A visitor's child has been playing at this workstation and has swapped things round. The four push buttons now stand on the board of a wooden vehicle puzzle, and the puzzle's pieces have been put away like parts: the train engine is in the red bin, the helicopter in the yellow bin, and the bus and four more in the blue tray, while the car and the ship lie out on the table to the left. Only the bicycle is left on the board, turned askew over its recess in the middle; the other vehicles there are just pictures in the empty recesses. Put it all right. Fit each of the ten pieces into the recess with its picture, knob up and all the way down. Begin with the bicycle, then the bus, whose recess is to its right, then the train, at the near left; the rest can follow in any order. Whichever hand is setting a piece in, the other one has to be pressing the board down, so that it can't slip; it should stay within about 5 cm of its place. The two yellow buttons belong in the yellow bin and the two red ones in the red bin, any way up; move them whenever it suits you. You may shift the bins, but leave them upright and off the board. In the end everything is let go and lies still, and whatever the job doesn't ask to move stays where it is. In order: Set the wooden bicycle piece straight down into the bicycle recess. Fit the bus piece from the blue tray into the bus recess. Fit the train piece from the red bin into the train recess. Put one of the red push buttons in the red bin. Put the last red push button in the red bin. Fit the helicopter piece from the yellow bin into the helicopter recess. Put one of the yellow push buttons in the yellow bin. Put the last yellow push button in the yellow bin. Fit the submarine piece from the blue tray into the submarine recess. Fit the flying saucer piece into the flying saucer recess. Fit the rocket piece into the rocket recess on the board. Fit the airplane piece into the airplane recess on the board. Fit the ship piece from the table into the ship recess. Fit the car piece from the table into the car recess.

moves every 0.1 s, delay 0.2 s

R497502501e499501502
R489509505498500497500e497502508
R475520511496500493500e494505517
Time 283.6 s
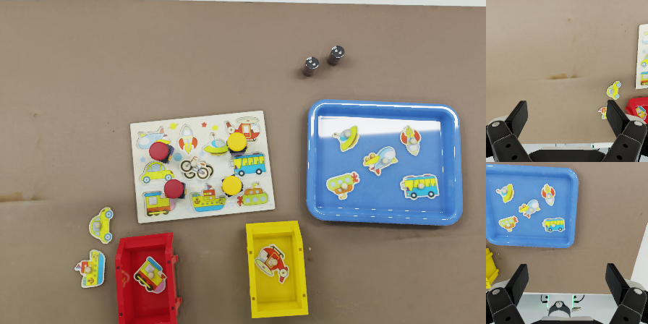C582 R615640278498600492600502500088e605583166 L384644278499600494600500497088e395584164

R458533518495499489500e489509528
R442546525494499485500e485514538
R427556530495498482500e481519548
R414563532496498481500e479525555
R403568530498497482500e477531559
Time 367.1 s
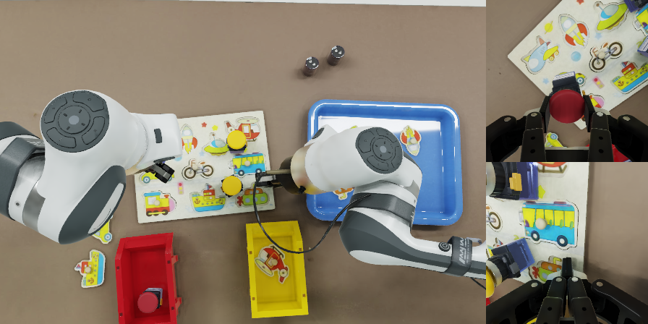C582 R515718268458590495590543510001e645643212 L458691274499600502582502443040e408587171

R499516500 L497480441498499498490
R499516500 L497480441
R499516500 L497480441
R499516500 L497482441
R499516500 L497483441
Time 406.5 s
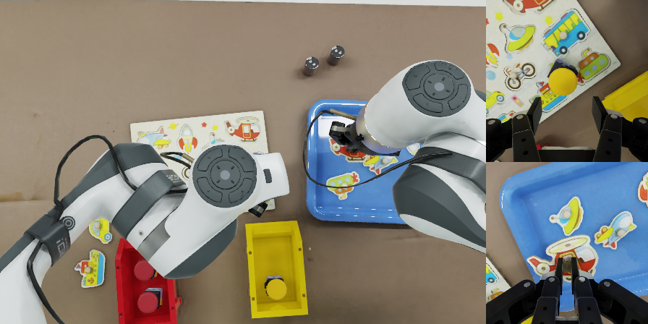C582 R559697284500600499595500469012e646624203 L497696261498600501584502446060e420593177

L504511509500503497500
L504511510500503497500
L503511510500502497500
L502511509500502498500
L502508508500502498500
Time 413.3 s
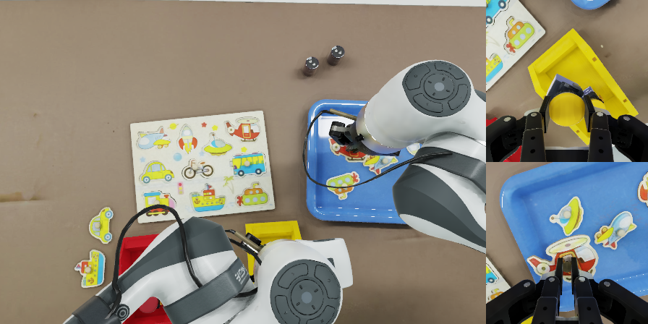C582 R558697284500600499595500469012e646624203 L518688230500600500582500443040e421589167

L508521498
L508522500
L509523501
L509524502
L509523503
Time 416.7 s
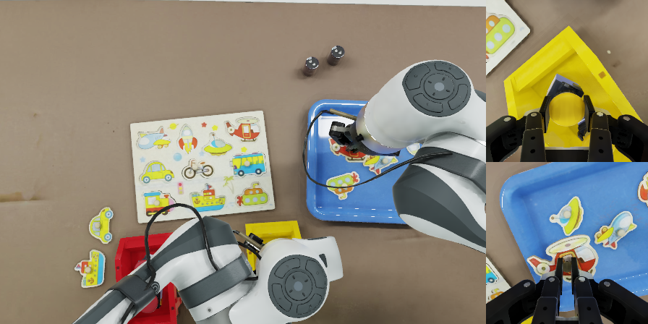C582 R558697284500600499595500469012e646624203 L520707230501600500583499444040e426593172

L499499500500500501514
L499499500500500501514
L499499500500500500514
L500500499500500500508
hold
hold
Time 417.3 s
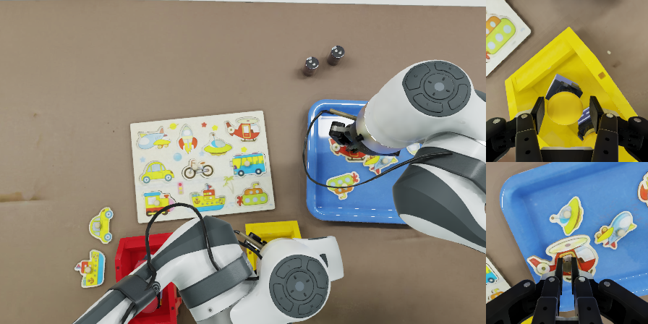C582 R558697284500600499595500469012e645624203 L520706230501600500583500444054e426593172

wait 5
L499500500
hold
R489501503 L499487500499498499500
R478502505 L499474499499496498500
R465503509 L492462501497492496492
R457502513 L485453502496489493492
R454501517 L470460505495487492487
R454501519 L458472508496486491494
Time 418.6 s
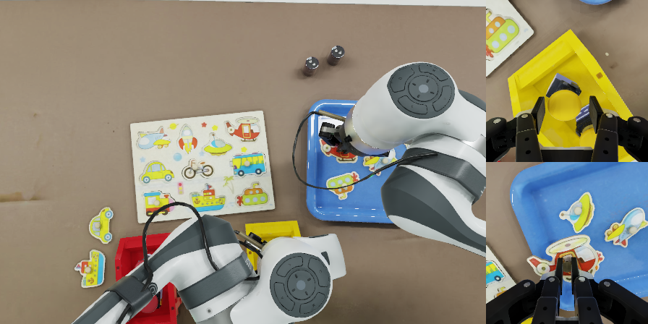C582 R551699284499600499595500469012e640625206 L520701231502600499586497449046e424591171

R455501519 L448485507496487491490
R457501519 L445493506496488491495
R458502519500501500490 L446496506497489490490
R458502519 L447495506498489489495
R458503518 L448494506499488489489
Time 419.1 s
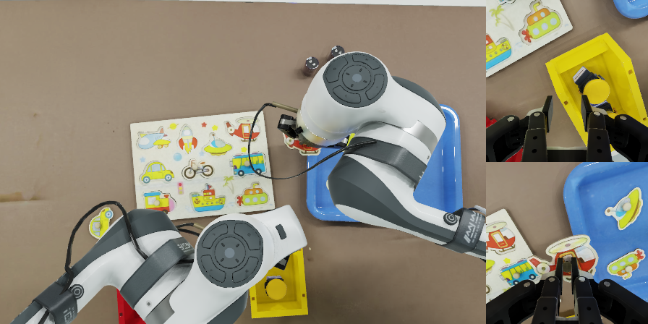C582 R532699289499600500595501470012e626626214 L504695236511599494593487467035e415587164

R457505518 L448494506500488489494
R456507517 L448493506501488489489
R455510516 L449493506501488489495
R458519514497501500490 L449493506501488489490
R461528513496501500490 L449493507501488489495
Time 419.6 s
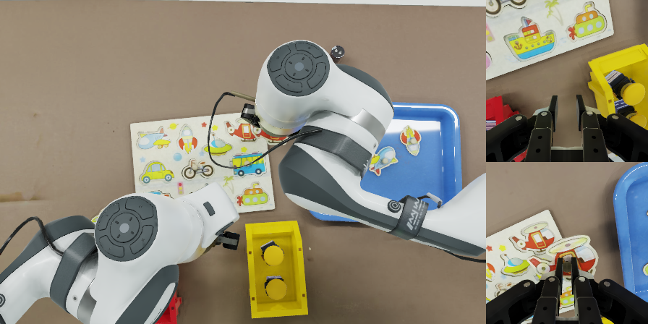C582 R515698294499600503595502470012e610629218 L487695241523597494596477484019e408584157

R473540510496501500490 L449494507502488489490
R483548509496501500490 L450494508503488489495
R493541508497500499490 L450494508503488489490
R499530508 L450493507503488489494
R500518508 L454493507504490490492
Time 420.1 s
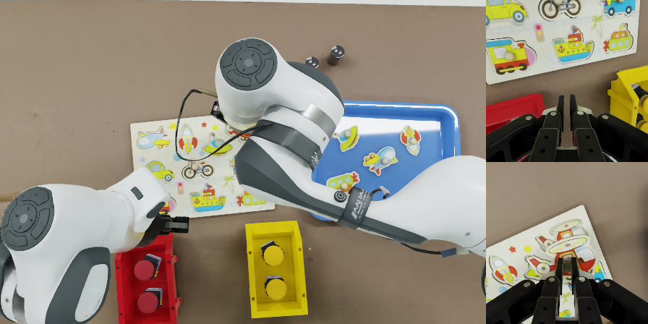C582 R504707295499600500595501469012e598634220 L469695246534594497594466501009e401582151

R501511507 L457493506504491492500
R500509507 L464493504504495494500
R500510506 L469493503504497496500
R499514504 L476499502504499496500
R499516502 L481505501504500497500
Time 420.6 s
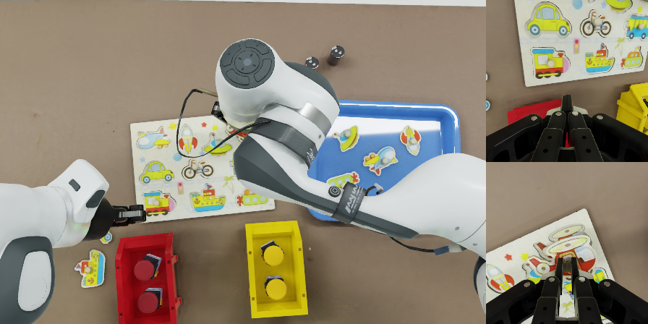C582 R505709297499600500595501468012e597637221 L455695249540592502591460511001e398582147

R499516500 L488515499503501497499
R500513500 L492523499503501497499
R500508500 L496532500503501497499
R500504501 L497536502503501498499
L498531503503501499499
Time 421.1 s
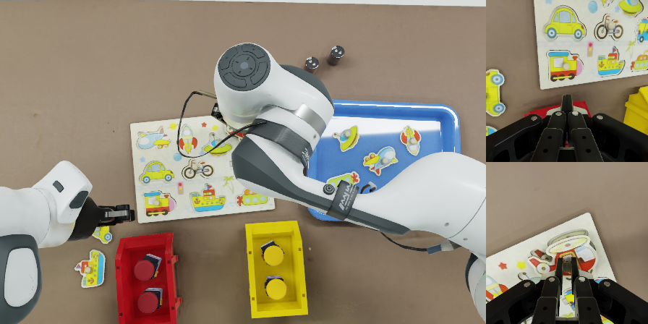C582 R504715297500600499595500468012e597640222 L449700249541591503590459511001e397582149

L500527504503501499499
L500522504503501499499
L500519504503500498500
L499516504503500499499
L499512503503500499499
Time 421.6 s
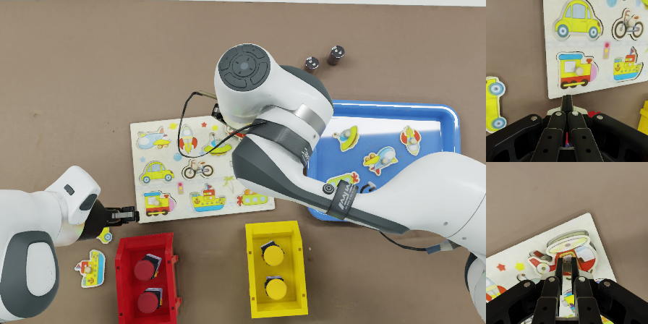C582 R504715297500600499595500468012e597640222 L449709249541591502590459511001e399582154

L499507503503501499500
L499503503503501498499
L499501503503501498499
L499501504503500498499
L499503503503500499499
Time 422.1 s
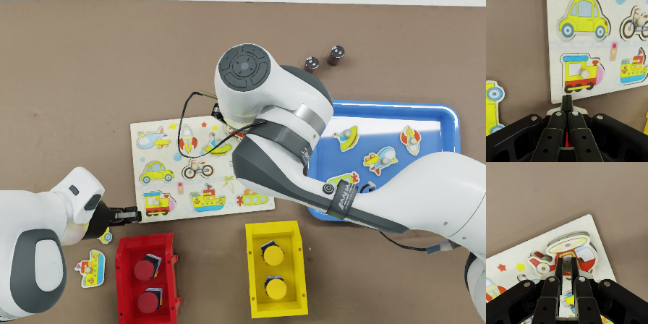C582 R504715297500600500595500469012e597640222 L449713249541591502590459511001e401583157

L498506502
L498509501
L499510501
L500510501
L500510501
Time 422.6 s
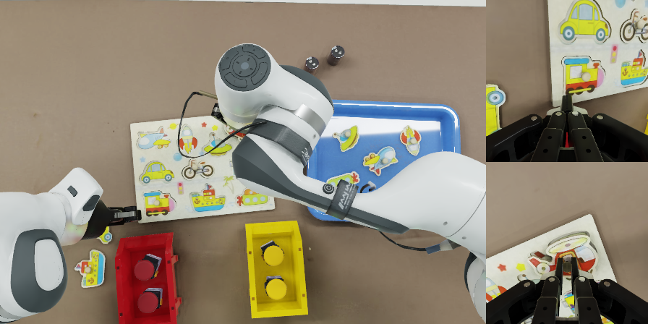C582 R504715297499600500595500469012e597640222 L449714249542591504590458511001e401583157

L500507501
L500504501
L500502501
hold
hold
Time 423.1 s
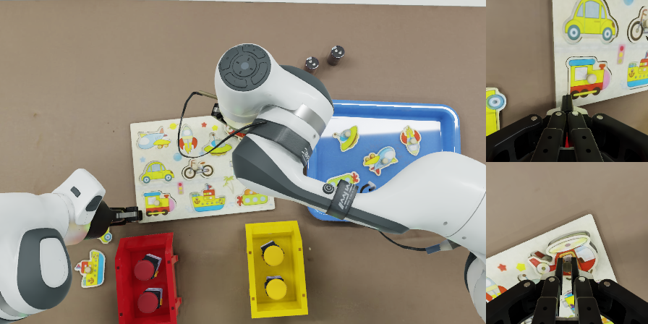C582 R504715297499600500595500469012e597640222 L449716249542591504590458511001e402583159

hold
hold
hold
hold
hold
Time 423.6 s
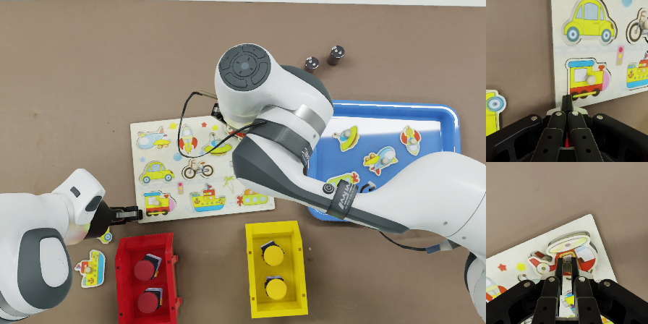C582 R504715297499600500595500469012e597640222 L449716250542591505590458510001e402583159

hold
L500501500
L501503500
L501505500
L501507500
L500507500
L500507501
L500504501
L500504501
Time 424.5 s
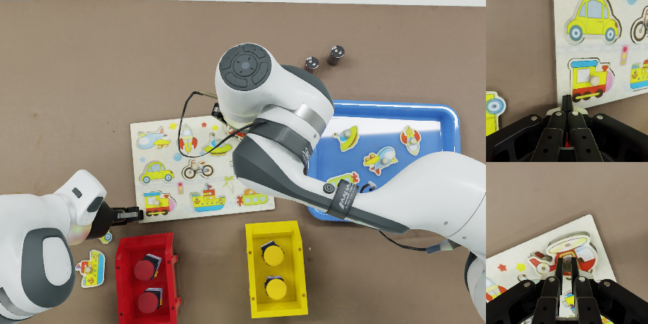C582 R504715297499600500595500469012e597640222 L449718250542590505590457510001e402584160

L500507500
L500510500
L500512500
L500515500
L499518499
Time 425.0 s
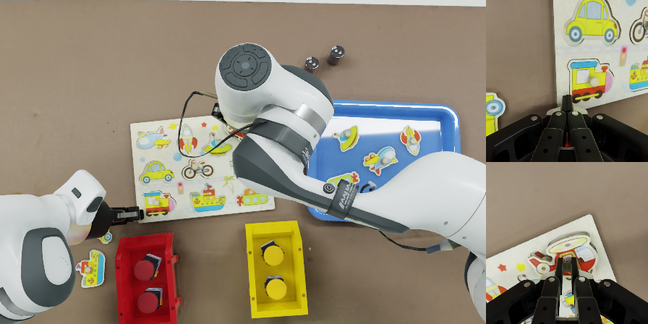C582 R504715297499600500595500469012e597640222 L449718250543590506589456510001e402584161

L499519499
L499519499
L498519498
L498519498
L498519498498501502499
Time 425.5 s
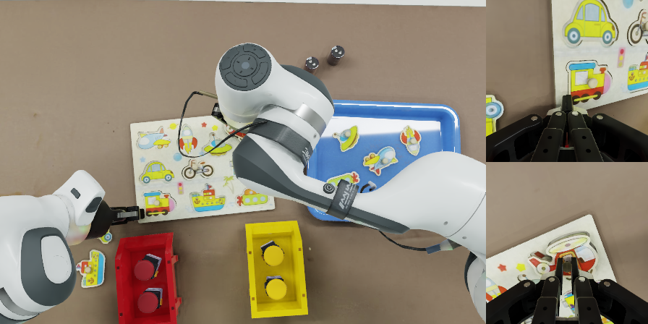C582 R504715297499600500595500469012e597640222 L449718250544589507589455510001e403584161

L498519498498501502499
L498519498498501502499
L498519498498501503500
L498519498498501503500
R500502500 L498519498498501503500
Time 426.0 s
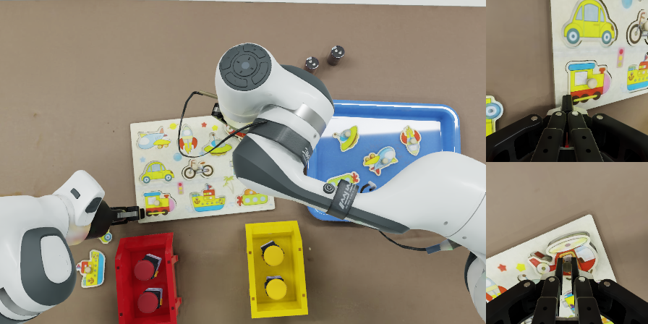C582 R504715297499600500595500469012e597640222 L449718250545589507589455509001e403584161

R500504500 L498519498498501503500
R500505500 L498519498498501503500
R500506501 L498519498498501503499
R500505501 L498519498498501503500
R500503501 L498519498498501503500
R500502502 L498519498498501503500
R500501502 L498519498498501503499
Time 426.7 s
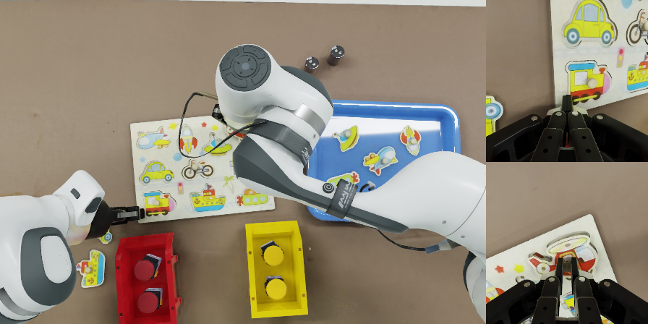C582 R504717297499600499595500469012e597641222 L449718250545589507589455509001e403584161

R500501502 L498519498498501503500
L498519498498501503500
L498519498498501503499
L498519498498501503500
L498519498498501503500
L498519498498501503500
L498519498498501503500
L498519498498501503500
L498519498498501503500
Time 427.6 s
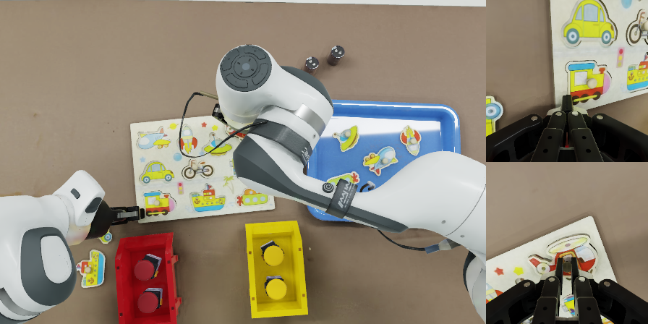C582 R504717298499600499595501469012e597641222 L449718250545589507589455509001e403584161

L498519498498501503500
L498519498498501503500
R500501500 L498519498498500503500
R500502500 L498519497498500503500
R500503499 L498519497498500503499
R499505499 L498519497498500503500
R499506499 L497519497497501503500
R499505499 L497519497497501503500
R499504499 L497519497497501503499
R499504499 L497519497497501503500
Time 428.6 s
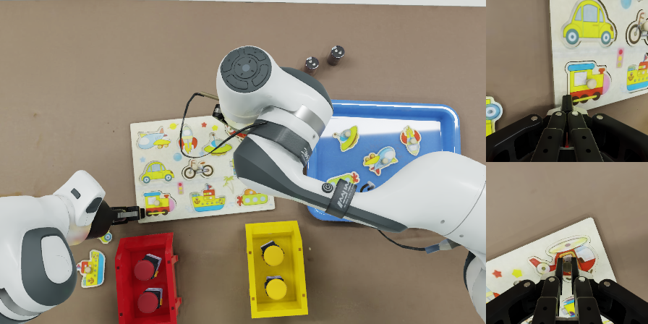C582 R505718298499600500595500469012e597641222 L450718251544589507589455509001e403584161

R499504499 L497519497497501503500
R499504499 L497519497497501503500
R499503499 L497519497497501503500
R499503499 L497519497497501503500
R499503499 L497519497497501503500
R499502499500500500516 L497519497497501503500
R499501499500500500516 L497519497497501503500
R499500499500500500516 L497519497497501503500
R499498500500500500507 L497519497497501503500
R499484500500498500500 L497519497497501503500
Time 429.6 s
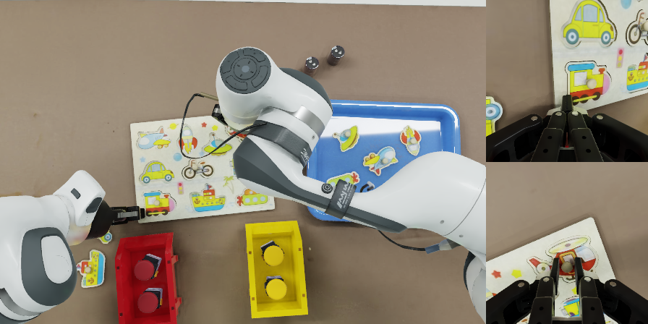C582 R505719298500600500595500469024e597641222 L450718251544589507589455509001e403584161

R500470500500496500500 L497519497497501503500
R505457498500491500500 L497519497497501503500
R513447495499487500500 L497519497497501503500
R529454488499485499500 L497519497497501503500
R541467480498484499500 L497519497497501503500
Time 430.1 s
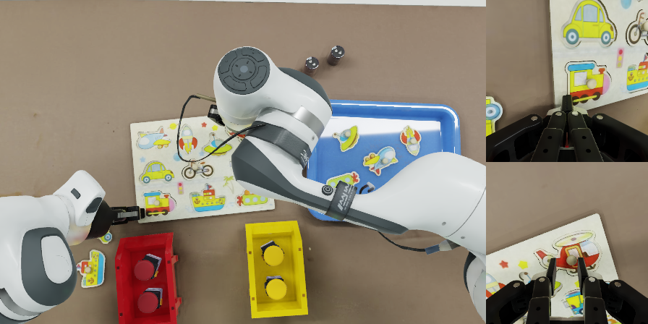C582 R503713297498600501597502477028e599640222 L450718251544589507589455509001e403584161

R549481472498484499505 L497519497497501503500
R553490465497483499505 L497519497497501503500
R553493462497483499506 L497519497497501503500
R551493462498483499500 L497519497497501503500
R549493463499483499500 L497519497497501503500
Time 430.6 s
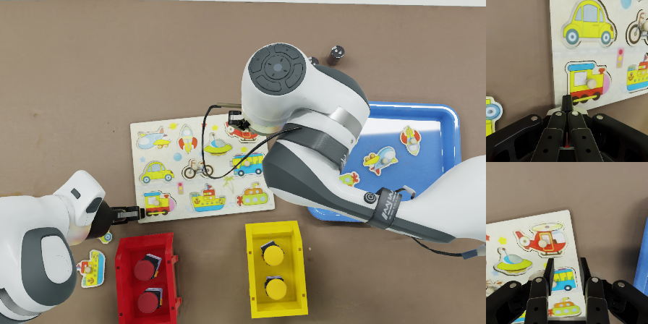C582 R517706292499600500600501497033e613634220 L450718251544589507589455509001e403584161

R548493464499483499500 L497519497497501503500
R548493465500483499500 L497519497497501503500
R549493466500483499500 L497519497497501503500
R549493467500483499500 L497519497497501503500
R550493468500484499500 L497519497497501503500
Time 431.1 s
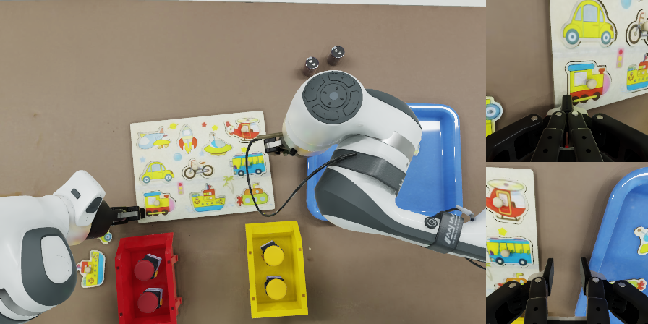C582 R533706282498600499598502519034e632631214 L450718251544589507589455509001e403584161

R549494468501484499505 L497519497497501503500
R548494469501484499505 L497519497497501503500
R546501470501484499506 L497519497497501503500
R542506473501485499500 L497519497497501503500
R531507480501489499500 L497519497497501503500
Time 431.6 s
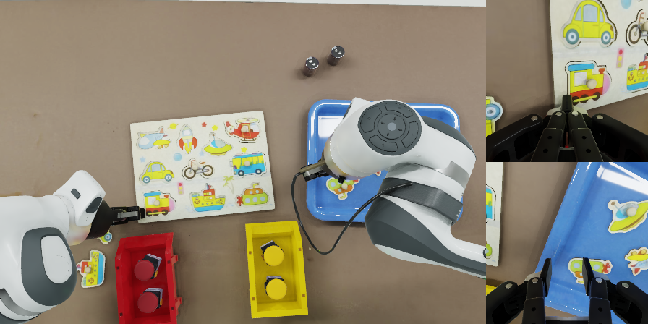C582 R550705272499600498592502539039e647629205 L450718251544589507589455509001e403584161

R520512485501493499500 L497519497497501503500
R512515490500497500500 L497519497497501503500
R507517493 L497519497497501503500
R506517495 L497519497497501503500
R505511497 L497519497497501503500
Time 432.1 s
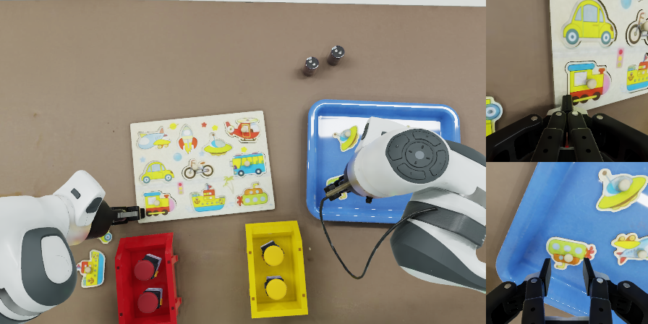C582 R558710267500600500588500548040e655629199 L450718251544589507589455509001e403584161

R504505497 L497519497497501503500
R504501498 L497519497497501503500
R504499499 L497519497497501503500
R505499499 L497519497497501503500
R505499499 L497519497497501503500
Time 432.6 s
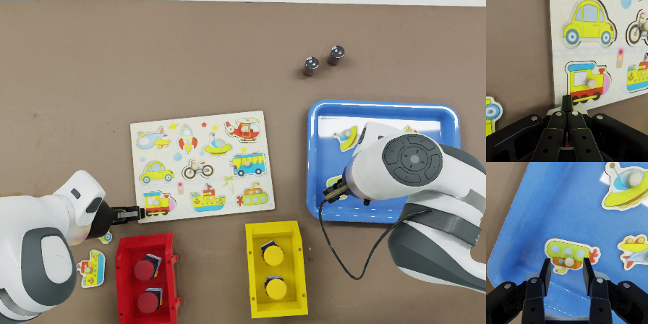C582 R558714266500600499588501548040e655631199 L450718251544589507589455509001e403584161

R504499499 L497519497497501503500
R503498499 L497519497497501503500
R501501499 L497519497497501503500
R499504499 L497519497497501503500
R499504499 L497519497497501503500
R499507499 L497519497497501503500
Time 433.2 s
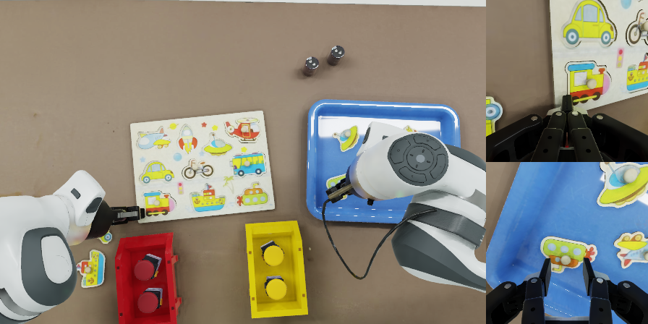C582 R560714266499600499588501547040e656631198 L450718251544589507589455509001e403584161

R500509500 L497519497497501503500
R500508501 L497519497497501503500
R500509501 L497519497497501503500
R499510501 L497519497497501503500
R499509501 L497519497497501503500
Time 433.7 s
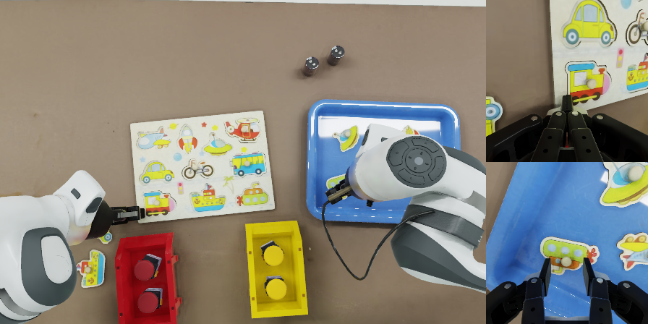C582 R560716266499600499588501548040e657632199 L450718251544589507589455509001e403584161

R499507501 L497519497497501503500
R498504501 L497519497497501503500
R498503501 L497519497497501503500
R498502501 L497519497497501503500
R498502501 L497519497497501503500
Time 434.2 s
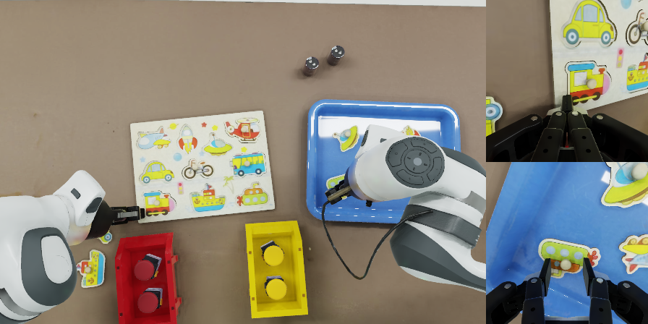C582 R560717266499600499588502548040e657633199 L450718251544589507589455509001e403584161

R498501501 L497519497497501503500
L497519497497501503500
L497519497497501503500
R500499502 L497519497497501503500
R501499502 L497519497497501503500
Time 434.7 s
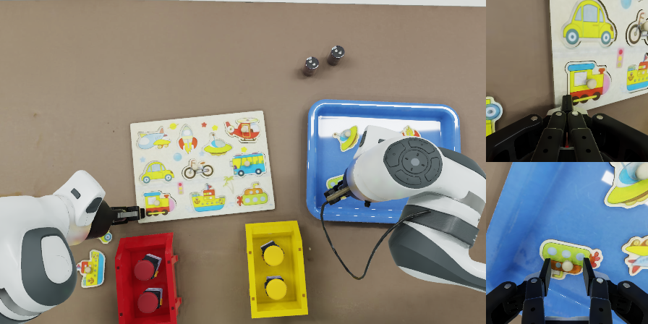C582 R559718266499600499587502548040e657633199 L450718251544589507589455509001e403584161

R502499502 L497519497497501503500
R502499502 L497519497497501503500
R502499502 L497519497497501503500
R502499502 L497519497497501503500
R501499502 L497519497497501503500
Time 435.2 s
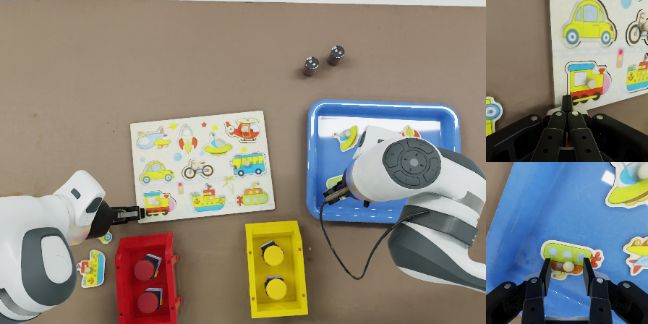C582 R559718266499600499588502548040e657633199 L450718251544589507589455509001e403584161

L497519497497501503500
L497519497497501503500
L497519497497501503500
L497519497497501503500
R501500500500499499460 L497519497497501503500
R501500500500499499460 L497519497497501503500
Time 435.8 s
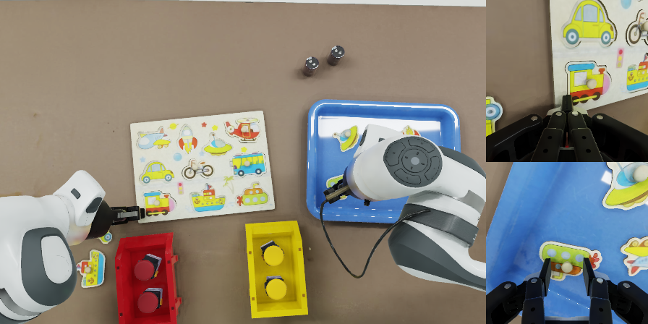C582 R559718266499600499588502548040e657633199 L450718251544589507589455509001e403584161

R502500500500500499461 L497519497497501503500
R502500500500500499477 L497519497497501503500
R502500500500500499488 L497519497497501503500
R502500500500500499488 L497519497497501503500
R502500499500500499488 L497519497497501503500
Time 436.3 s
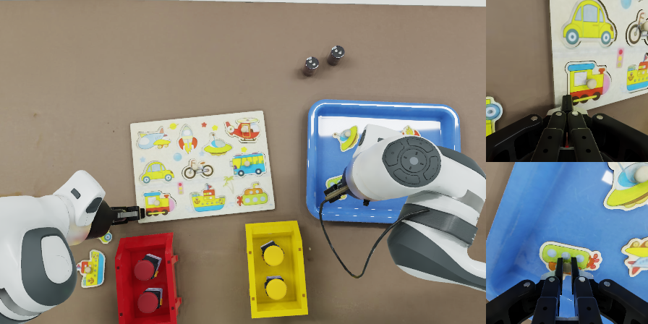C582 R559718266499600499588502548012e656633199 L450718251544589507589455509001e403584161

L497519497497501503500
L497519497497501503500
L497519497497501503500
L497519497497501503500
R499492499500497501490 L497519497497501503500
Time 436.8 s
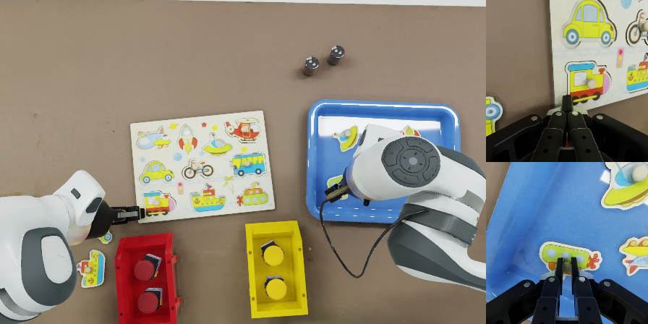C582 R559718266500600499588500548012e656632199 L450718251544589507589455509001e403584161

R499484499500494501490 L497519497497501503500
R499479499500486501490 L497519497497501503500
R500476499500479501490 L497519497497501503500
R501476498499475501490 L497519497497501503500
R501477497498473501490 L497519497497501503500
R498478496497472501490 L497519497497501503500
R495479495497472502490 L497519497497501503500
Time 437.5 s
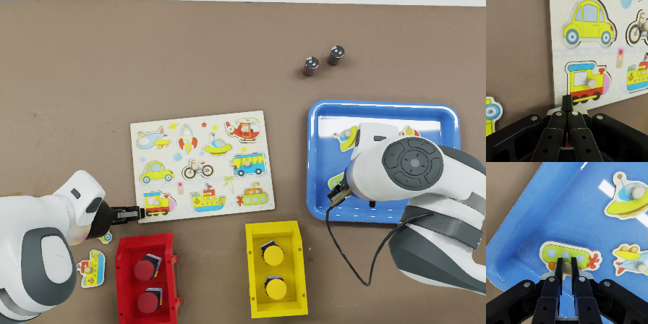C582 R559712267502600501577498564012e656631199 L450718251544589507589455509001e403584161

R489483494497472502490 L497519497497501503500
R484486494496471503490 L497519497497501503500
R480491493496471503490 L497519497497501503500
R478493494496471503490 L497519497497501503500
R478495494496472503490 L497519497497501503500
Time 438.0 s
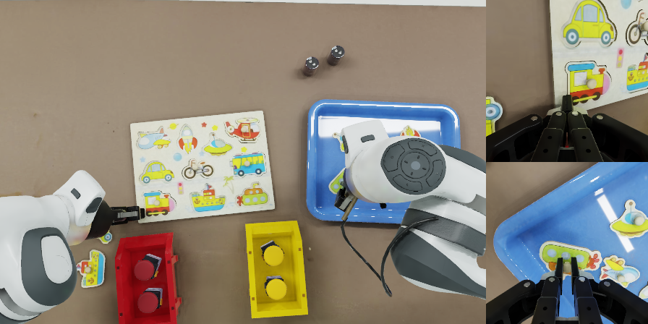C582 R556706267503600502546496589012e654631200 L450718251544589507589455509001e403584161

R478496494496472503490 L497519497497501503500
R479496495496471503490 L497519497497501503500
R479497495496471503490 L497519497497501503500
R479497496496471503490 L497519497497501503500
R478498496496471504490 L497519497497501503500
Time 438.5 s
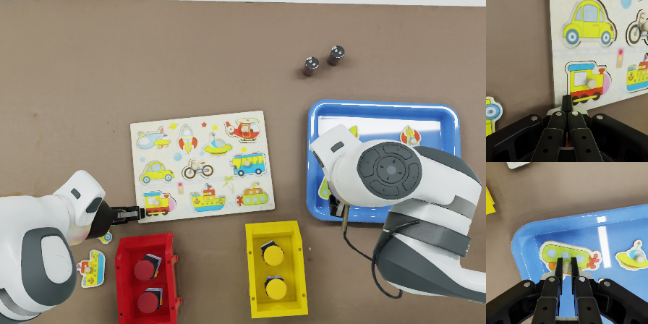C582 R549705265504600502512497599012e650631204 L450718251544589507589455509001e403584161

R478499497496471504490 L497519497497501503500
R478499497496471504490 L497519497497501503500
R478500498496471504490 L497519497497501503500
R478500498497471504490 L497519497497501503500
R478501499497471504490 L497519497497501503500
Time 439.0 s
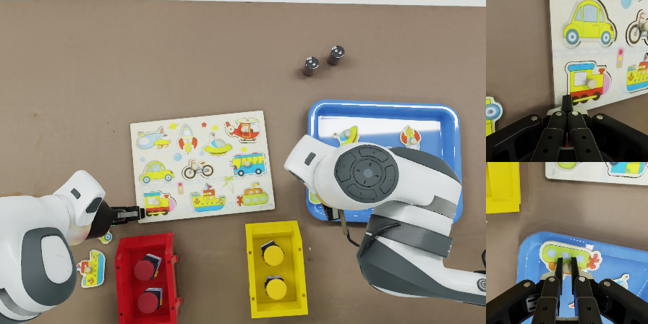C582 R543704264504600501479499598012e646631207 L450718251544589507589455509001e403584161

R479501499497471504490 L497519497497501503500
R479501499497471504490 L497519497497501503500
R479501499497471504490 L497519497497501503500
R479501499497471504490 L497519497497501503500
R479501499497471503490 L497519497497501503500
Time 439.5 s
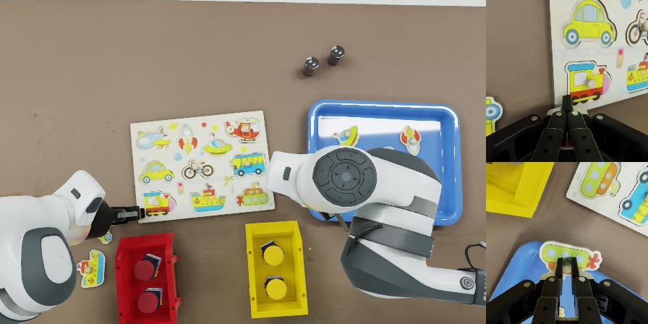C582 R535704263504600502443501582012e641633211 L450718251544589507589455509001e403584161

R478501500497472503490 L497519497497501503500
R478502500497472503490 L497519497497501503500
R478502500497471504490 L497519497497501503500
R479503499497471504490 L497519497497501503500
R480504499497471503490 L497519497497501503500
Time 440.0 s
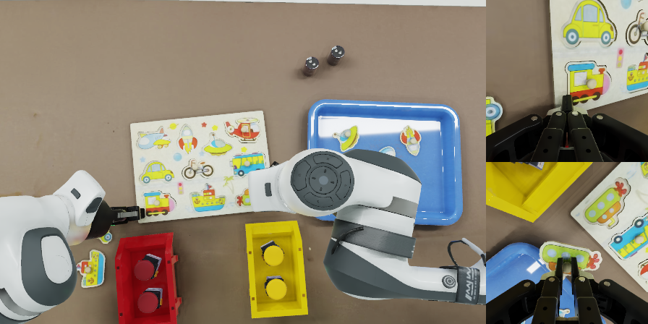C582 R529703262504600502420502560012e637635213 L450718251544589507589455509001e403584161

R480505499497471503490 L497519497497501503500
R479505500497471503490 L497519497497501503500
R479505500497471503490 L497519497497501503500
R479506500497471503490 L497519497497501503500
R479506500497471503490 L497519497497501503500
